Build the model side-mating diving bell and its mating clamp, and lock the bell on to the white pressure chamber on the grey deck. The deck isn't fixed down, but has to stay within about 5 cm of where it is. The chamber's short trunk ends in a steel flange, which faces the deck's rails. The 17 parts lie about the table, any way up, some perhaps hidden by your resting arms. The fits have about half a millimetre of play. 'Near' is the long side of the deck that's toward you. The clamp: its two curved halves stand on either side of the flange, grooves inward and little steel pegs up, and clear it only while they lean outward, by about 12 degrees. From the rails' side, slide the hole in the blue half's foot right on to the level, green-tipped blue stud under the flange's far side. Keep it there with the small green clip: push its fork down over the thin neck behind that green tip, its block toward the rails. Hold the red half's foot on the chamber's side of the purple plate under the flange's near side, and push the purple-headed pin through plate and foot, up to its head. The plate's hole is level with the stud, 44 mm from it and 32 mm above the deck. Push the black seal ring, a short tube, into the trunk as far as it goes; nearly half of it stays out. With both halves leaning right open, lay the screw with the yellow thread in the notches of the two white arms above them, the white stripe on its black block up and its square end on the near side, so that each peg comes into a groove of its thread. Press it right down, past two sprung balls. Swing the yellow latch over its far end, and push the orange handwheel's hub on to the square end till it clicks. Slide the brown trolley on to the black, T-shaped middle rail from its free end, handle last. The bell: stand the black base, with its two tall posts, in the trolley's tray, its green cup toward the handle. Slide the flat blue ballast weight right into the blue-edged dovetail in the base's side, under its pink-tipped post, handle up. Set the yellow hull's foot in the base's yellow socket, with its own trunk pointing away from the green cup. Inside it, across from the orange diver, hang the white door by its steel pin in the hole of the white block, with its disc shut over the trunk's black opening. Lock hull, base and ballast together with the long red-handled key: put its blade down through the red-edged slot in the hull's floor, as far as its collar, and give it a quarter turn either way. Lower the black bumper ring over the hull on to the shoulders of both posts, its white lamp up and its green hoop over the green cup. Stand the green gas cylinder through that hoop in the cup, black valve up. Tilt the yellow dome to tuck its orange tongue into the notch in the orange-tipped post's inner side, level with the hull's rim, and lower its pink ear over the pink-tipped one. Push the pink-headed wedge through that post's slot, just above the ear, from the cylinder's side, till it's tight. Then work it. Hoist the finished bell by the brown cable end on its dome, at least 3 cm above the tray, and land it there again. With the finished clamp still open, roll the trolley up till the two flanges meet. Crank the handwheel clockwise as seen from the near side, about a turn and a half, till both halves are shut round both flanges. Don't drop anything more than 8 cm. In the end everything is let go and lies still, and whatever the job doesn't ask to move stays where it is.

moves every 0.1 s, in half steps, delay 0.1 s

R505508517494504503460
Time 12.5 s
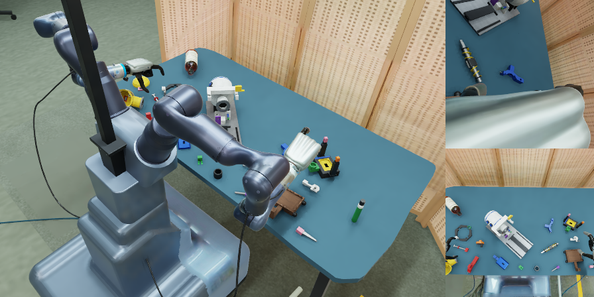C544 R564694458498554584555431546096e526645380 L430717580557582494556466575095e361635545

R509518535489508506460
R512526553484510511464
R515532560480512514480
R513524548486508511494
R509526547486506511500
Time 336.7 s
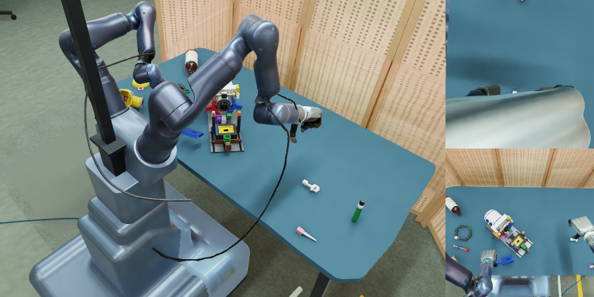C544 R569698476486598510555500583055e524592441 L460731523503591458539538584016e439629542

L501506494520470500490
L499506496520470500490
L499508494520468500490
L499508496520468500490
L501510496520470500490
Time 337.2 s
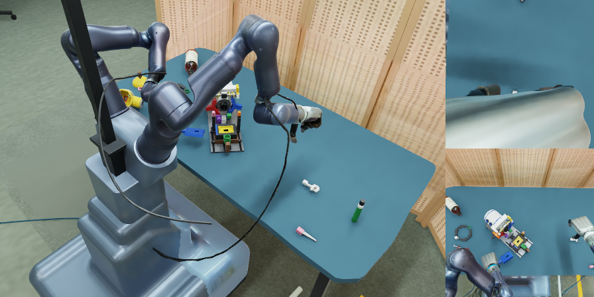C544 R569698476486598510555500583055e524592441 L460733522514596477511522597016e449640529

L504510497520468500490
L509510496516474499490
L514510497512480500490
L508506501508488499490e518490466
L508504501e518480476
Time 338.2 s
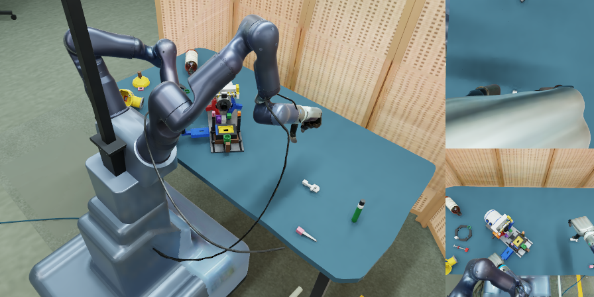C544 R569698476486598510555500583055e524592441 L465736522518598493490509599016e456644514

L508502501e506488491
hold
hold
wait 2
L501498504502504502490
L501500504503506506490
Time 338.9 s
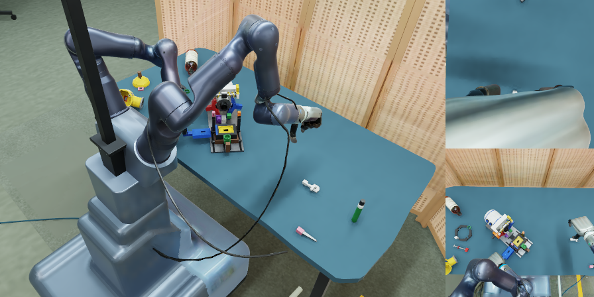C544 R569698476486598510555500583055e524592441 L466737522518598493491509599016e456643513

L504500501503504504490
L506500501
L504500499
L504500499
L506502499e508488488
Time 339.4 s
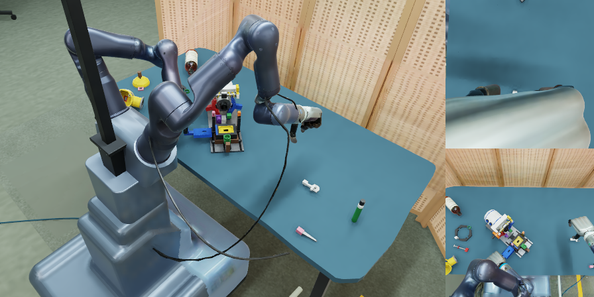C544 R569698476486598510555500583055e524592441 L467737523516598494493507599016e457643512

L506502499e508486486
L506500499
L504500499
L504500499
L504502499
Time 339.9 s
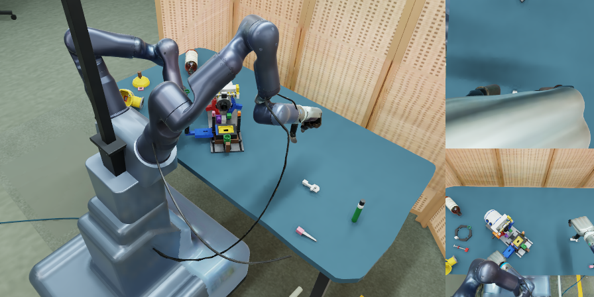C544 R569698476486598510555500583055e524592441 L468737523516598494493507599016e458641510

L506502499
L506502499
L508502499e506490489
L510502498e506490487
L510500500
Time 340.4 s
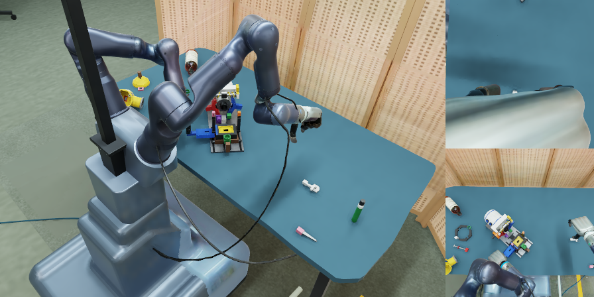C544 R569698476486598510555500583055e524592441 L470737523516598494493507599016e458640509

L506500499
L504500499
L504500499
L504500499
L506500499
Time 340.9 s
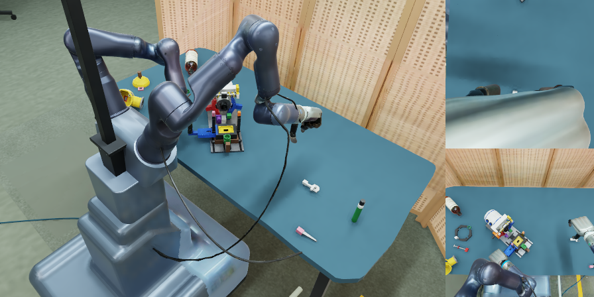C544 R569698476486598510555500583055e524592441 L471737523516599494493507599016e459640508

L508500499
L512500500e506492487
L500500500
L500500500500500500490
hold
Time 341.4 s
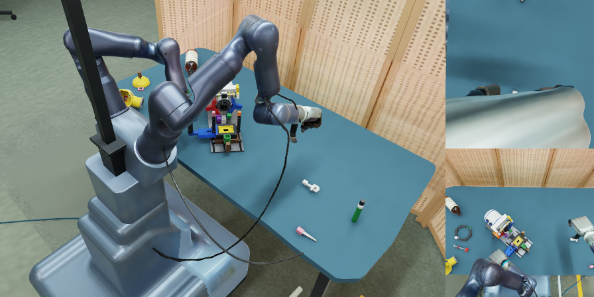C544 R569698476486598510555500583055e524592441 L471737523516599494492508599016e459639507

hold
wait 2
L502500500
L504500501
L506500501
L508500501499500496490
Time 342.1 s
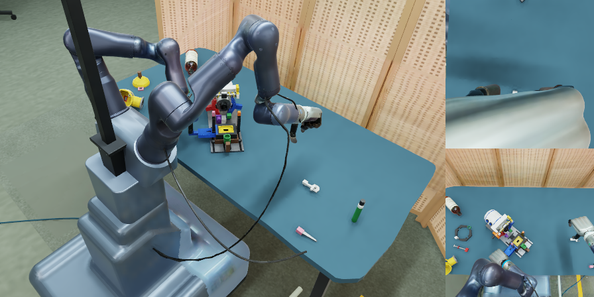C544 R569698476486598510555500583055e524592441 L471737523515599494492507599016e459639507

L500500500500500500490
L500500500500500500490
hold
hold
hold
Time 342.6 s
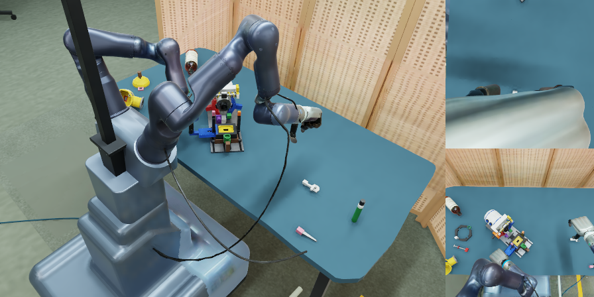C544 R569698476486598510555500583055e524592441 L472737523516599494492507599016e459639507

hold
L500500500
L502500500
L504500499
L506500501
L506500501
L508500501502500498490
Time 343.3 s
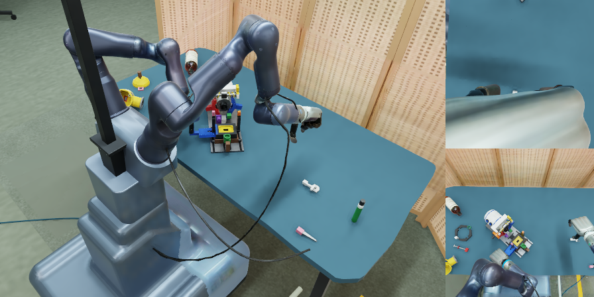C544 R569698476486598510555500583055e524592441 L472737523515599494492507599016e459639506

L512498500501502494490
L518496499501502492490
L514496501e504488489
L518498501e506490487
L519498503
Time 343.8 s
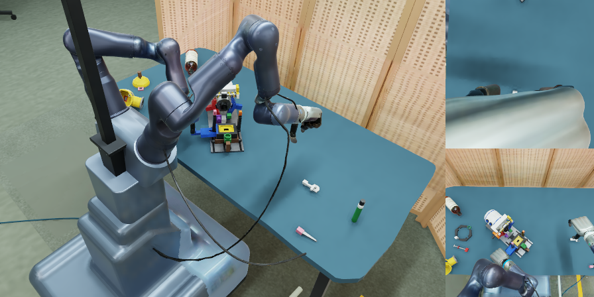C544 R569698476486598510555500583056e524592441 L474736523518598495492507599016e460638505

L519500503
L521498502
L523498502
L521498502
L520498500500500500490
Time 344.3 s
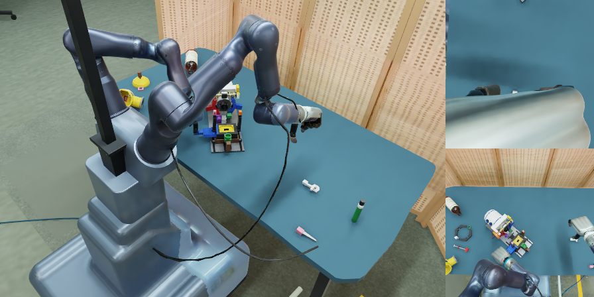C544 R569698476486598510555500583056e524592441 L477736523518598495492507599016e460638504

L520498500
L516498499
L514500499
L516500501
L516500501e503494485
